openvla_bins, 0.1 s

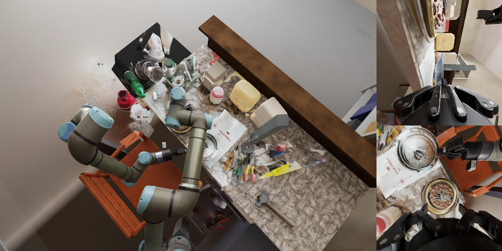R -51 -71 1264, -1 26 97, -97 23 -7, 88. L 4 161 1323, 97 -23 6, 0 -26 -96, 7. Camera 1381, 0 -26 -96

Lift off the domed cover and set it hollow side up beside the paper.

128 128 129 128 128 128 255 128 129 130 128 128 128 1
